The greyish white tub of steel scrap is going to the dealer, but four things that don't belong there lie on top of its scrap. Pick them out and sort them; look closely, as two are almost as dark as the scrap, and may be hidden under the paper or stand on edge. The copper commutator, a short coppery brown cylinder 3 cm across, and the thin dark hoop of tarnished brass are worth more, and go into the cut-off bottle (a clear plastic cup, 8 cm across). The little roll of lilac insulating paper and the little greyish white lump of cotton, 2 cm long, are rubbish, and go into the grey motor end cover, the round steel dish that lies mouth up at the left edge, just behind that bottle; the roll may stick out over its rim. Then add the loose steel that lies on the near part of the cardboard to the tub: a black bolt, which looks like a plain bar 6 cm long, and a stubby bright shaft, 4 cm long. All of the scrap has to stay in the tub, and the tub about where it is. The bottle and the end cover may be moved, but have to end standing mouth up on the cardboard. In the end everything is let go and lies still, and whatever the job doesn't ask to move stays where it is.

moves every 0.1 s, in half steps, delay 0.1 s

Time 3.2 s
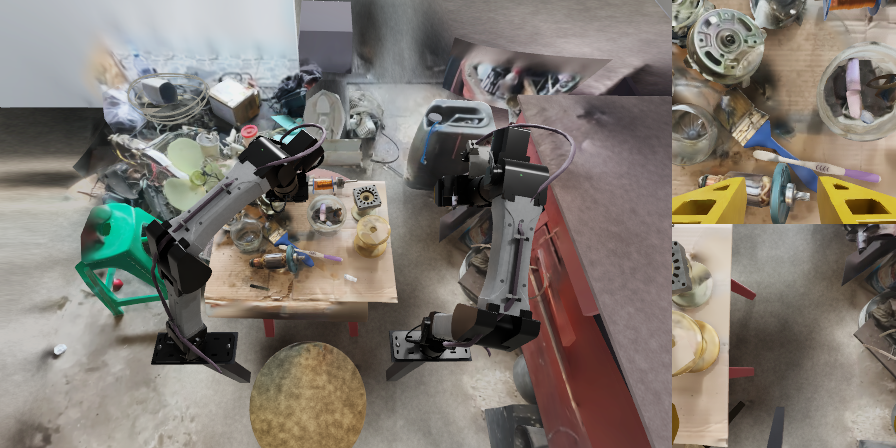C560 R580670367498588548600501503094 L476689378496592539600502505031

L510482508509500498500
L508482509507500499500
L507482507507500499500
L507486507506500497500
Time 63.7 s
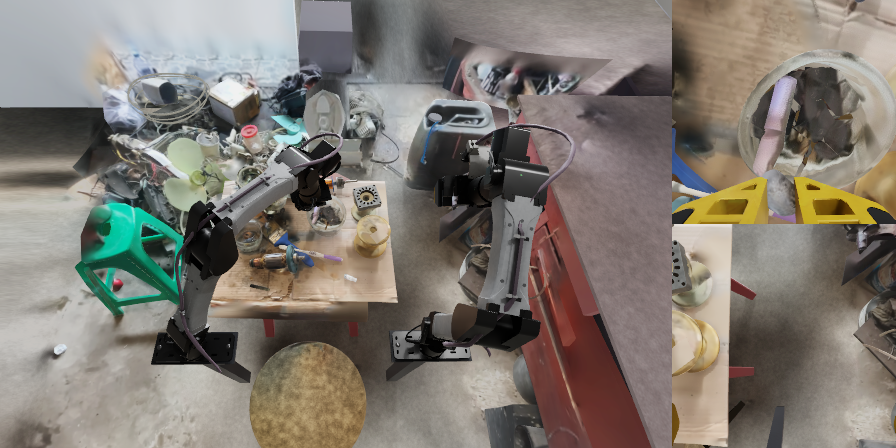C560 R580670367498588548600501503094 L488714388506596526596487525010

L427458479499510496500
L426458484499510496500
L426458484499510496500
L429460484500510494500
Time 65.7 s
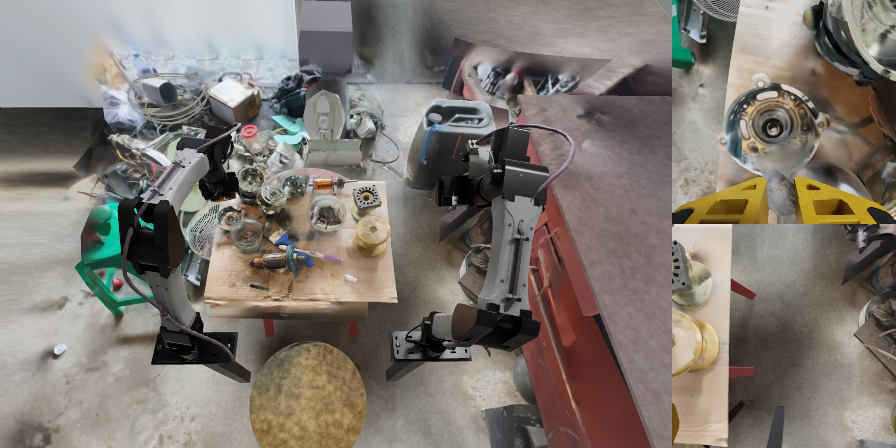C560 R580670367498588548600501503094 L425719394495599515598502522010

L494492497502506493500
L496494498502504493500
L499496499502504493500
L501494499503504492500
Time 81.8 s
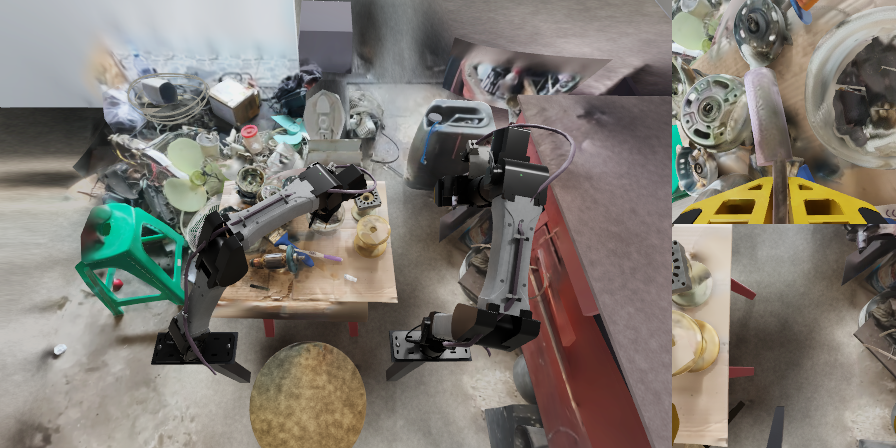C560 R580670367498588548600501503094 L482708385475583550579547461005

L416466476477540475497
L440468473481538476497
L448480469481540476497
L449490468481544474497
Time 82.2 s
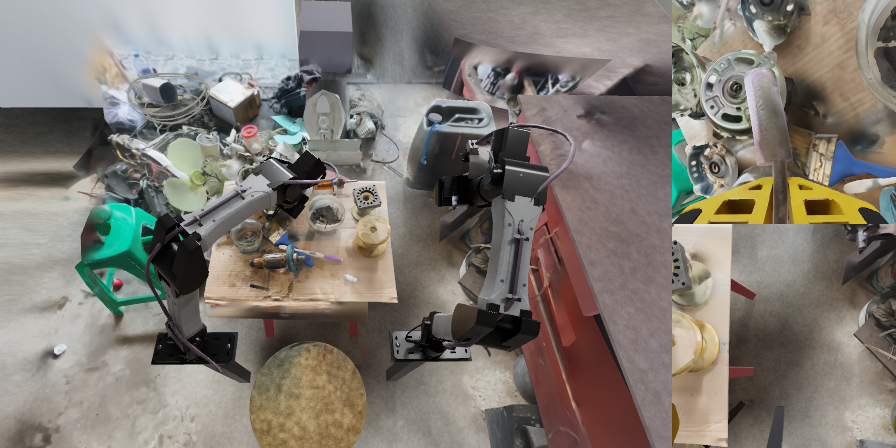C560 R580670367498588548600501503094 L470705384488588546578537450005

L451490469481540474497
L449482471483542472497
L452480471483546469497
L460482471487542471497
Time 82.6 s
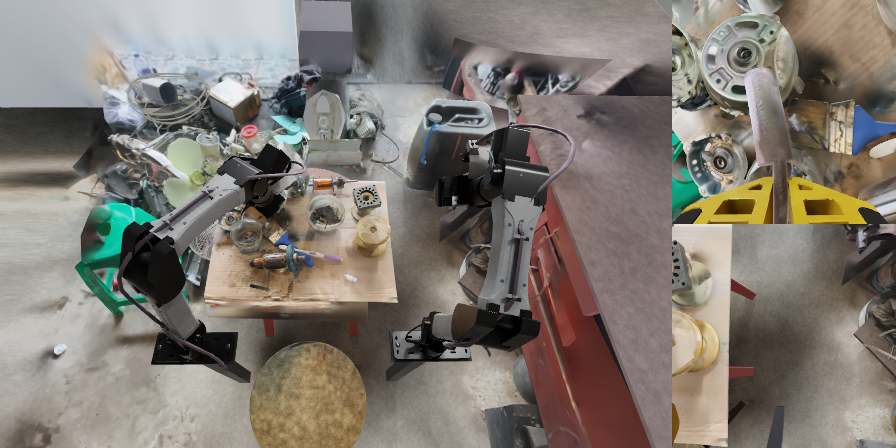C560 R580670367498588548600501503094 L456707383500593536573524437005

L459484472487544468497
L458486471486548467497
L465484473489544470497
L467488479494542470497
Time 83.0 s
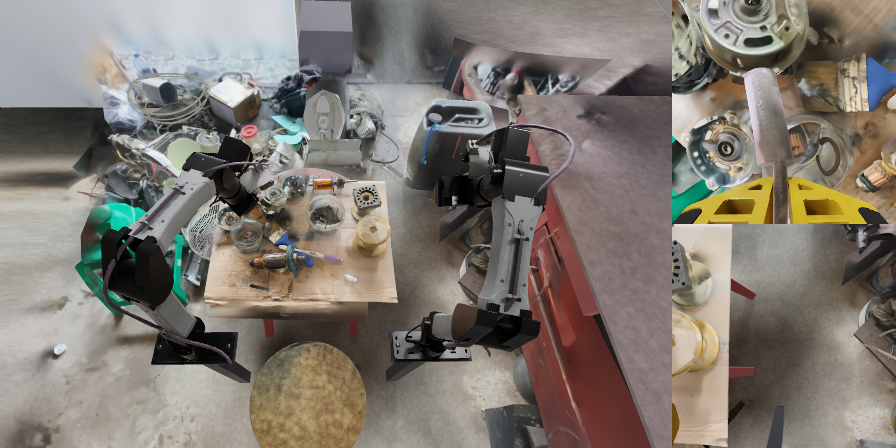C560 R580670367498588548600501503094 L442709381513596525566510426005

L467494484497540470497
L464498487497534473497
L465508497498528477497
L473520506500524482497
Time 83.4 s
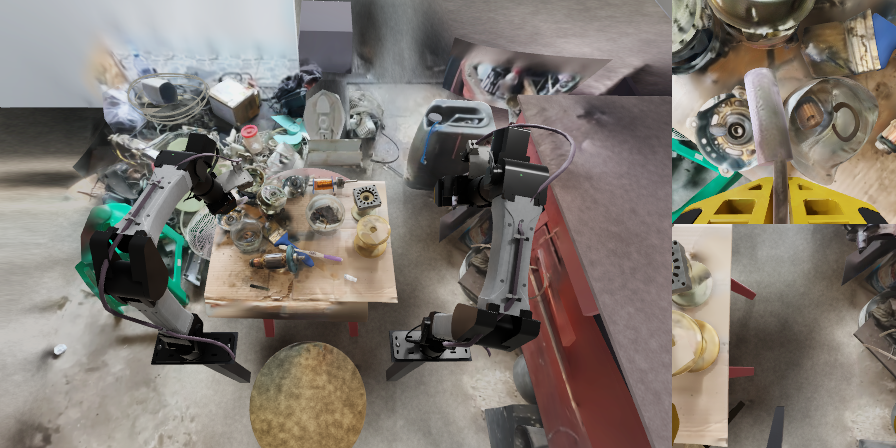C560 R580670367498588548600501503094 L432710381523595520559502419005

L474524510502518485497
L480518510504514486497
L496506504505512488497
L503506503504512486497
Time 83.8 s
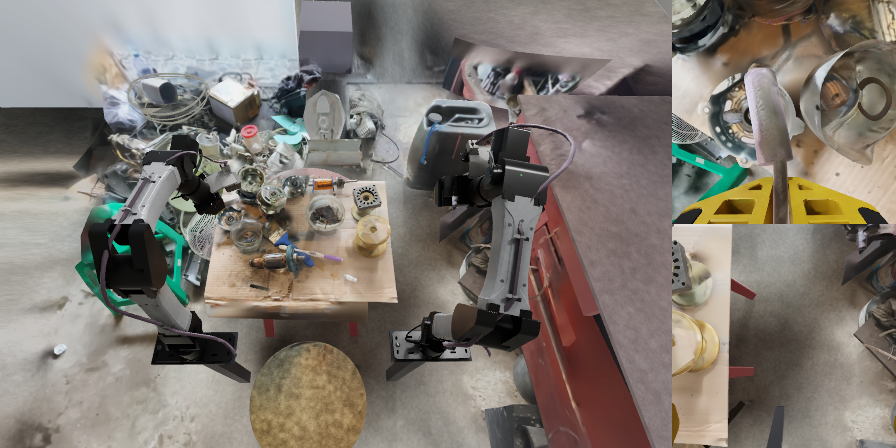C560 R580670367498588548600501503094 L424715383525595517556500417005

L504504504505510488497
L500506506504508486497
L501504504505506488497
L507502505505506488497
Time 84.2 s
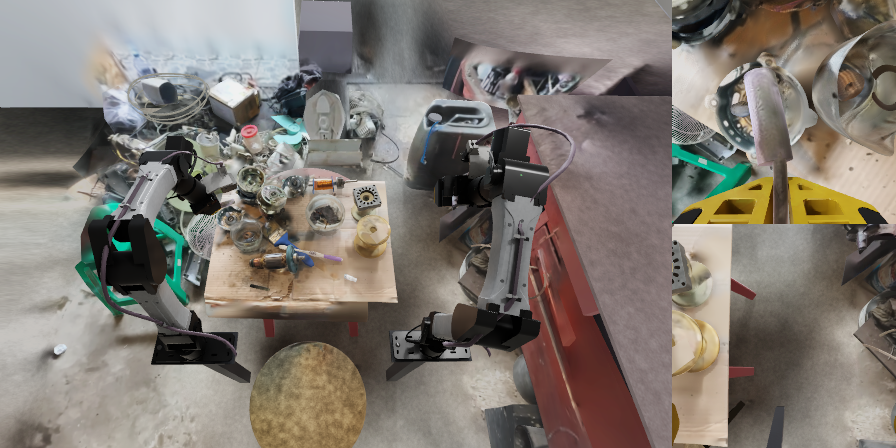C560 R580670367498588548600501503094 L421717385526595517554500416005

L508502503505506488497
L508504503502506487497
L507504502502506487497
L510500502502506487497
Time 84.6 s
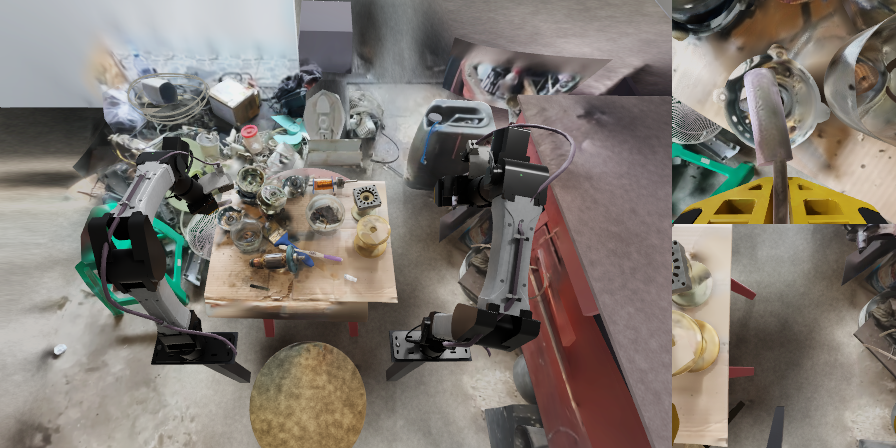C560 R580670367498588548600501503094 L419719386526595517554500416005

L515492502505506488497
L518488502506506486497
L520488501506506486497
L520488501505504488497
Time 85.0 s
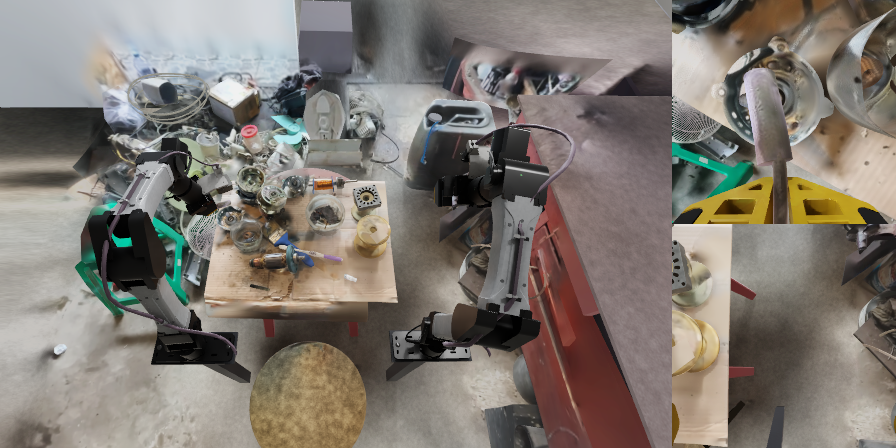C560 R580670367498588548600501503094 L418719386526595516554500416004

L520488501505504488497
L518488500505504490497
L514490501503502492497
L510492499
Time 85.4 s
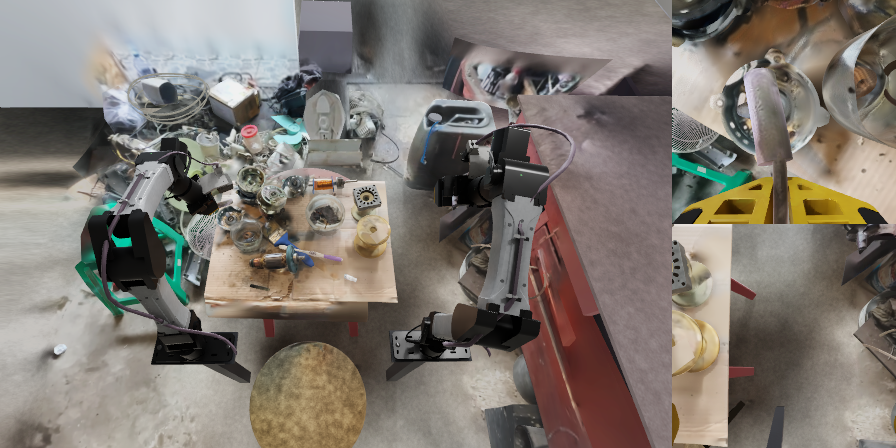C560 R580670367498588548600501503094 L420719386531594517552498415004

L506494497
L501494499
L500496497
L500494500
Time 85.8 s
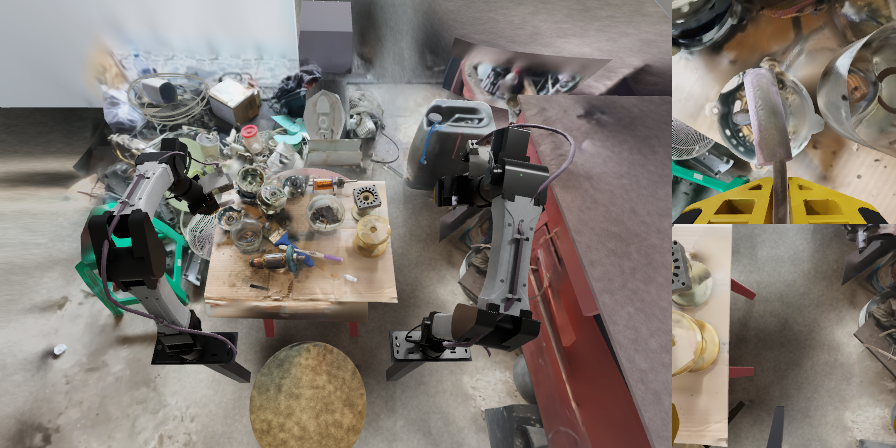C560 R580670367498588548600501503094 L421719386532593517552497415005

L500494500
L500494500
L500494500
hold
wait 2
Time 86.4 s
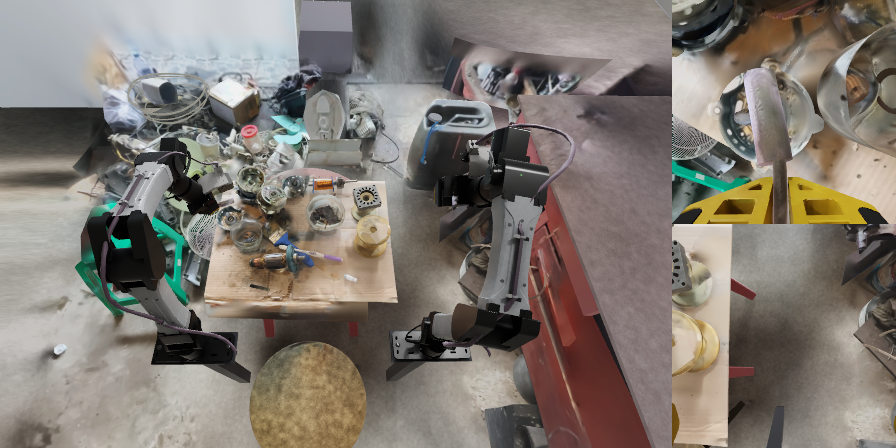C560 R580670367498588548600501503094 L421718386532593518552498415005

hold
L497526500
L494552503
L494570497
L495570494
L496568493493500501497
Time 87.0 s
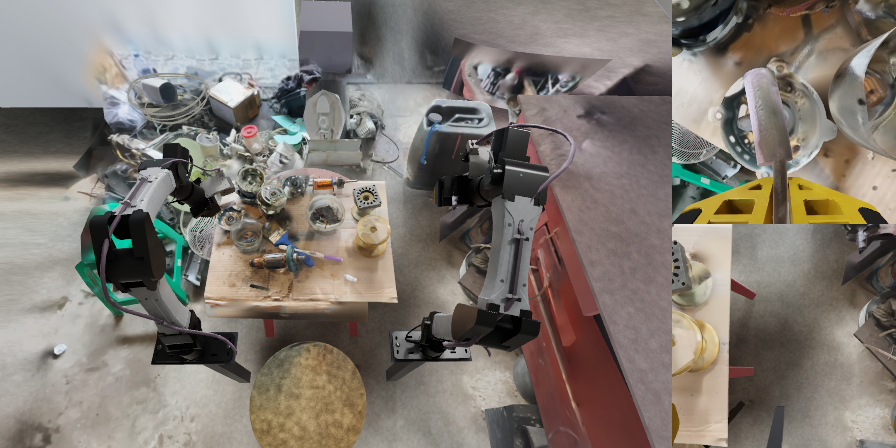C560 R580670367498588548600501503094 L421724387532592521552501415005

L495554494493500501497
L495554491490500501497
L496552493492500500497
L495554494492500500497
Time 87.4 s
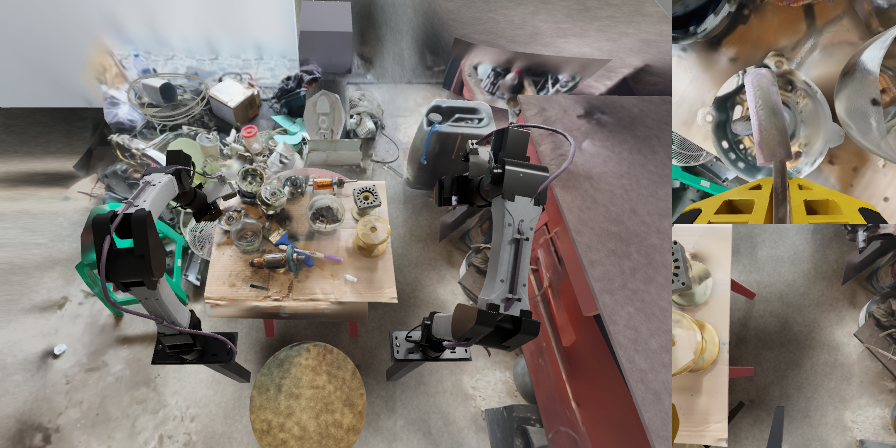C560 R580670367498588548600501503094 L421729387532592522552502415005

L495548491490500501497
L496546493490500501497
L495544494492500500497
L495546494492500500497
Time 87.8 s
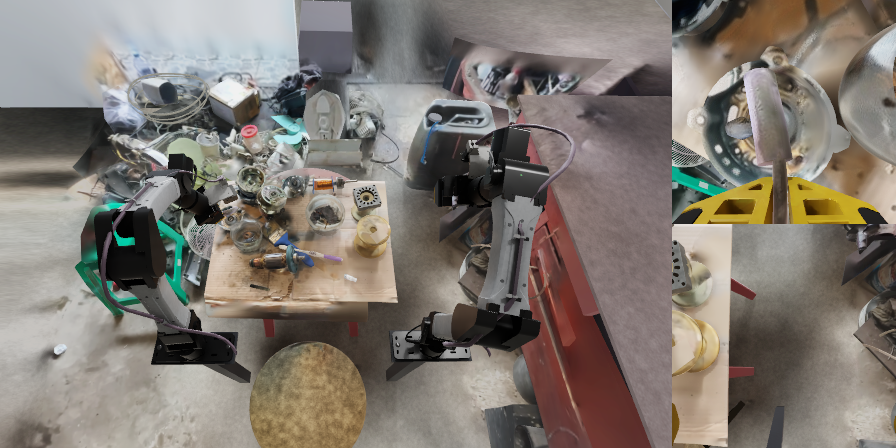C560 R580670367498588548600501503094 L421732387532592522552502415004

L495548491490500501497
L495542491490500501497
L496536493492500500497
L496532493492500500497
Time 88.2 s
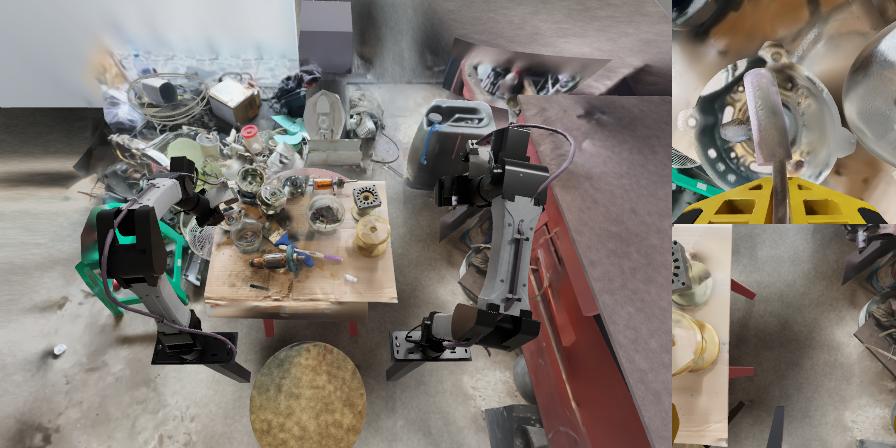C560 R580670367498588548600501503094 L421734387532592521552502415004

L496530493492500500497
L496530493492500500497
L496530493492500500497
L495524494493500501497
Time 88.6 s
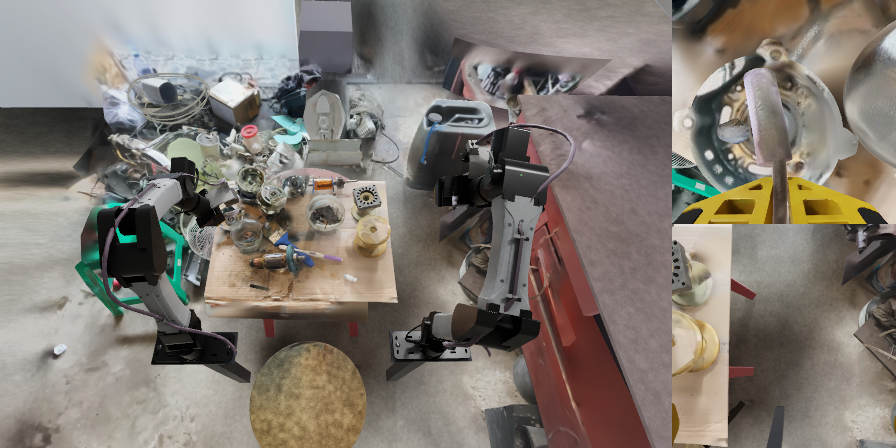C560 R580670367498588548600501503094 L421737386532593519552500415004

L494512497
L494504500
hold
hold
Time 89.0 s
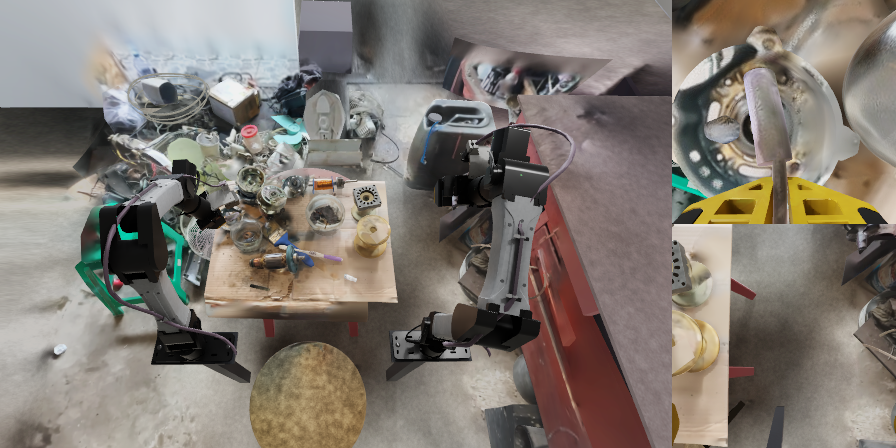C560 R580670367498588548600501503094 L420738386532593518552499415004

hold
hold
hold
hold
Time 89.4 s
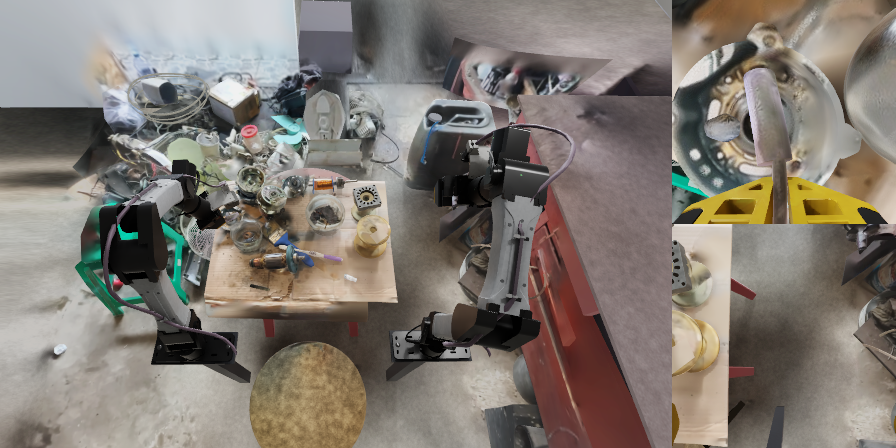C560 R580670367498588548600501503094 L420738386531593518552499415004

R481514493497488497460 L500498500500500500514
R460530485493478495460 L501498501500500500512
R443544479490468492460 L499470511504500499508
R439546474489464491475 L496442522508500500500
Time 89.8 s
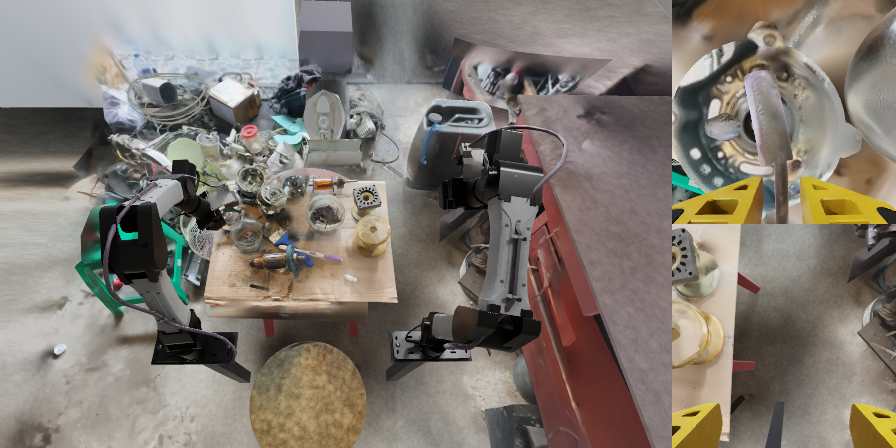C560 R574674365494589545599501512043 L420738385531593518552499415016

R452538476492470491487 L496428531513500502500
R452540476492470488500 L494412535517500501500
R446546473492466488500 L495406524514500501500
R456538475493472490500 L495412518514500501500
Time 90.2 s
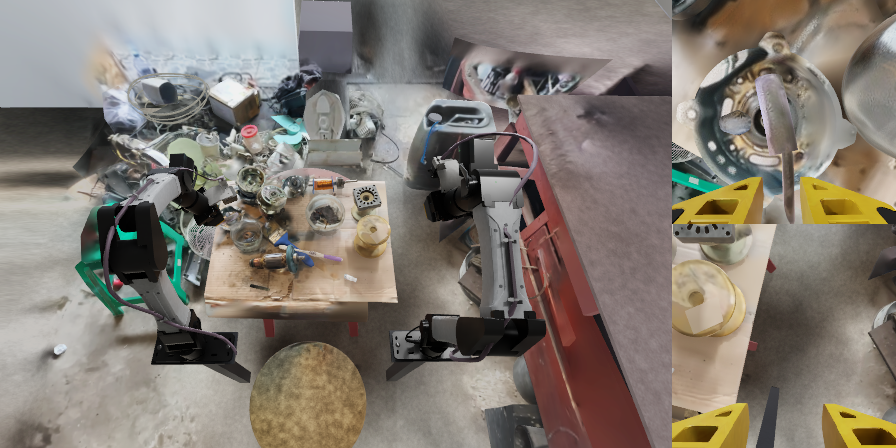C560 R564681362490592538595498531031 L419732386532594515552496415016

R457538477493472490500 L501398513515502502500
R453540478493470490500 L506388500514502501500
R456540478491472490500 L507390499514502501500
R453544475491470490500 L518408487514512504512
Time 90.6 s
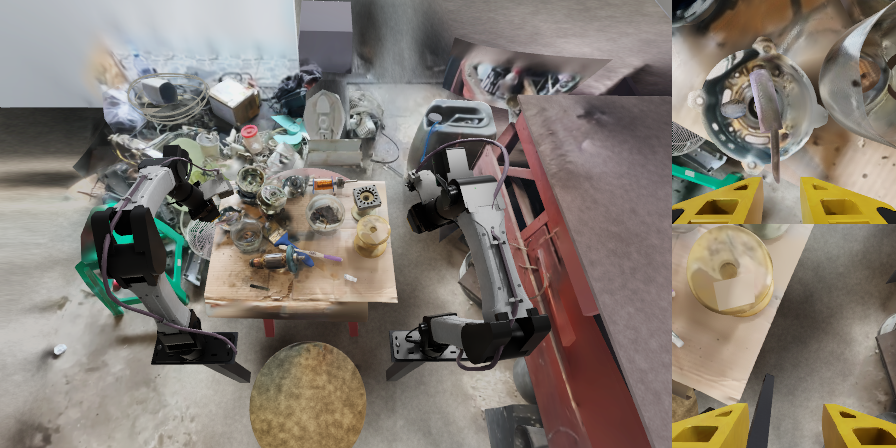C560 R556687358487594531589497546031 L419722384532594514552495415016

R447548475491466490500 L528432472510522508512
R457544479491472490500 L527450473508524509506
R456544478491470490500 L536460468511532512500
R449550479489468488500 L542468460511536512500
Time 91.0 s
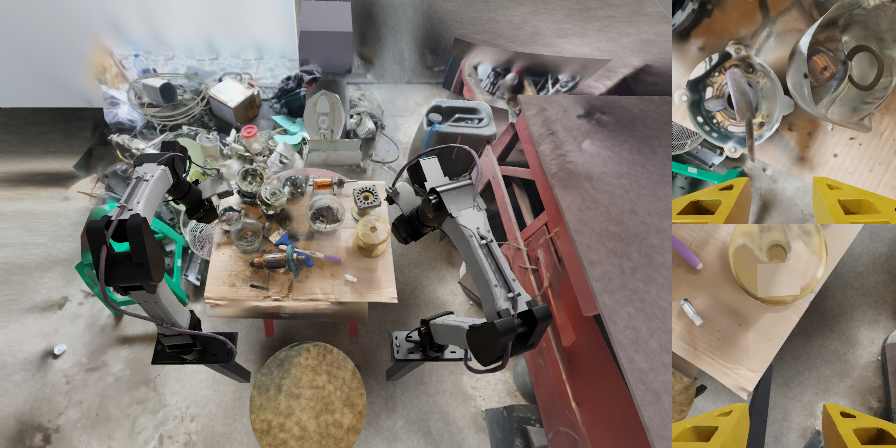C560 R548693355486596526580496560031 L422717379530595511544496410027

R457548479489472488500 L537472461509532510500
R454552479489470488500 L539484448505536512500
R450554478489468488500 L543494440505538514500
R457548479488472489500 L540494445504534513500
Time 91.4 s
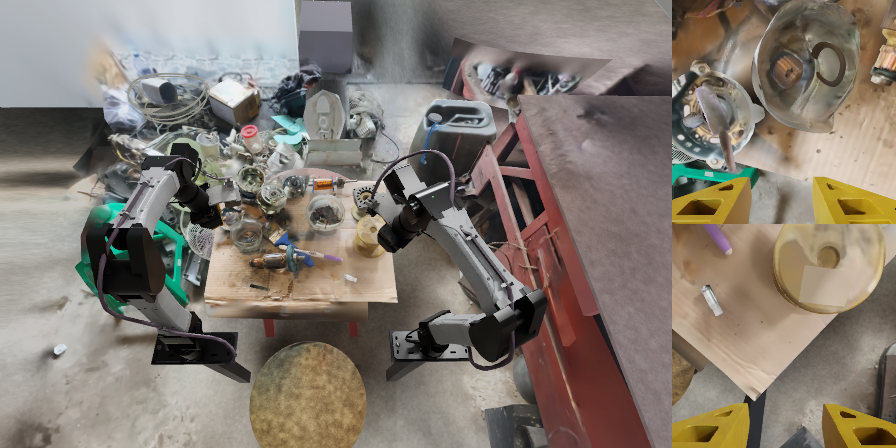C560 R538699351486597519567496574031 L428716372526596506528499404027

R456554478486470488500 L541494441504536513500
R450556478486464488500 L541496436505538514500
R460548480489470488500 L535496447504532513500
R463554480488468489500 L535494444504534513500
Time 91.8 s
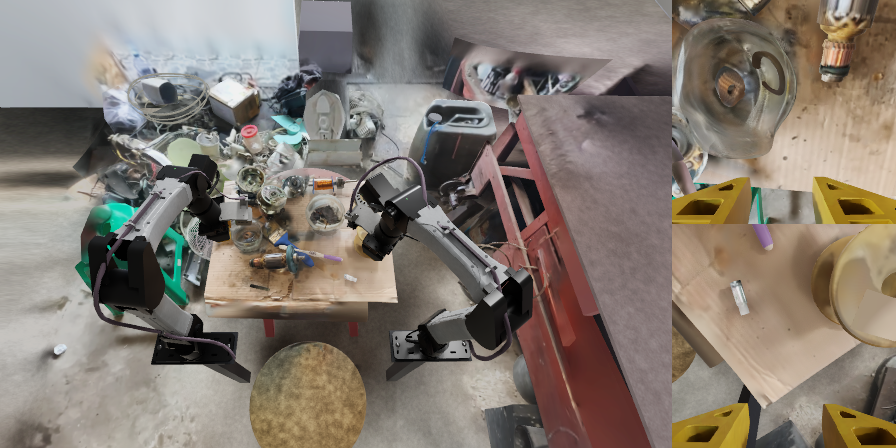C560 R530707349489599510554498584031 L435718363521598501509499400027

R457558479489466491500 L538498438504538513500
R467550481489472491500 L532498446504532510500
R471560483490482492500 L526496455504528510500
R469568487494492497500 L523500457504528510500
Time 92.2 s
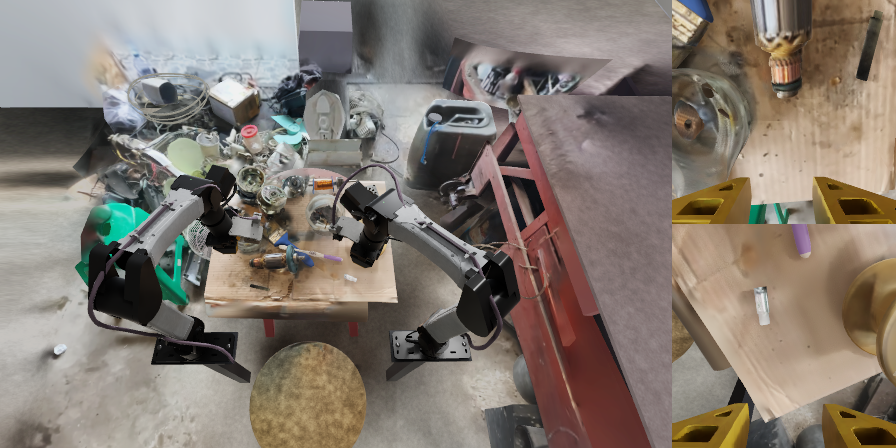C560 R524713348490599506542499591031 L440719356515599498493499400027

R465582486494496497500 L529504452502532511500
R474582483492500494500 L532514446504524507500
R484570485493502495500 L531522445504514504500
R491558490493504495500 L531524448506506503500
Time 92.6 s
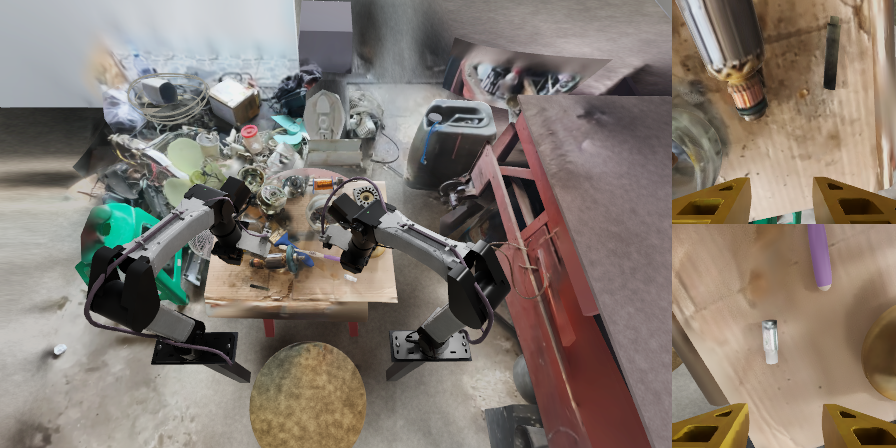C560 R518725347490599505539499592031 L444723347509599494478496403027

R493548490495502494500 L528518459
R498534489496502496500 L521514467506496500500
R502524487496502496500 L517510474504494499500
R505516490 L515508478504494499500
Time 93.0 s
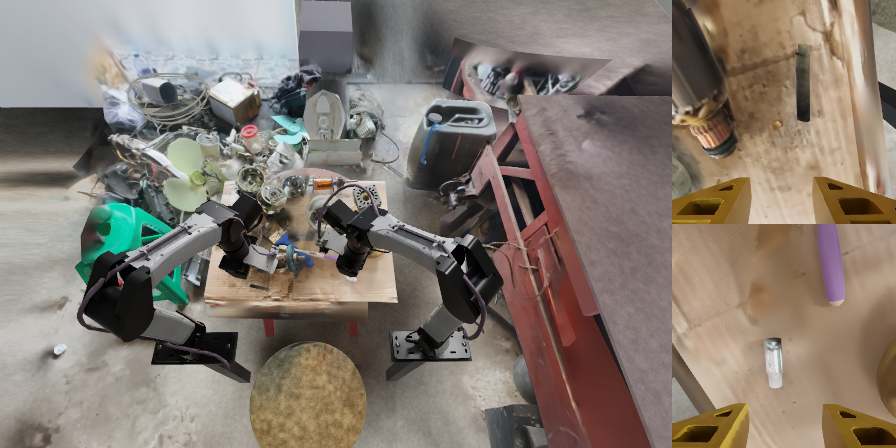C560 R517729347490599505539500592031 L448729341508600495477496403027

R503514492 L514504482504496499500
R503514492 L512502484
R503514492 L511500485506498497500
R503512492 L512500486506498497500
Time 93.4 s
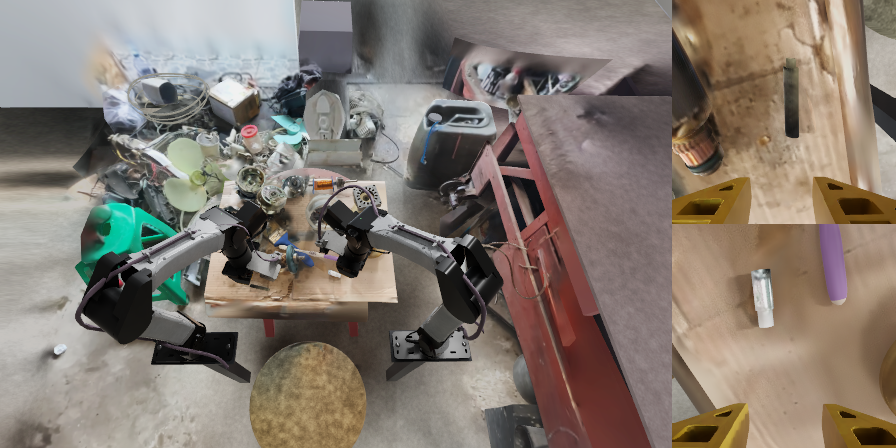C560 R517730346491600504540500592031 L449731339508600495478496403027

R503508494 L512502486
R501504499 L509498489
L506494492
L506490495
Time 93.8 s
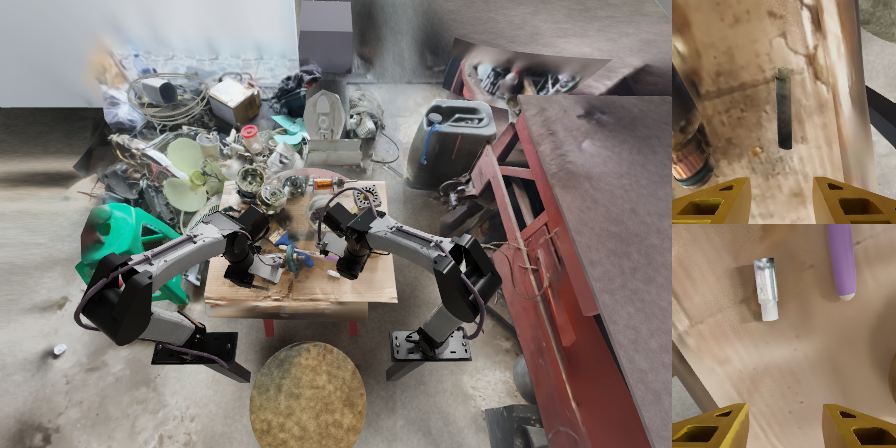C560 R517731346492600503540500592031 L450732338508600495478496402027

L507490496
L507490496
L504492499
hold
